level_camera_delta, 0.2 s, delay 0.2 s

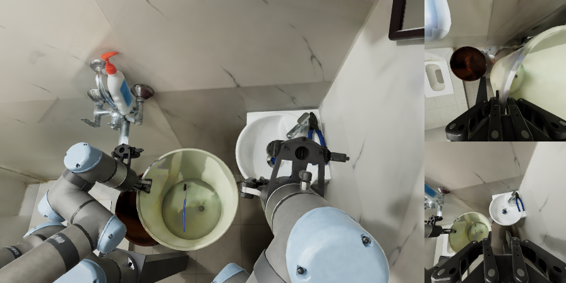R 66 520 116, -3 91 42, 98 10 -14, 40. L -323 856 180, 19 98 -7, 98 -19 -5, 13. Camera 901, -10 92 38, 99 11 0

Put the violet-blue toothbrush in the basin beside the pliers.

R391649556474475526501 L500500500500500500487
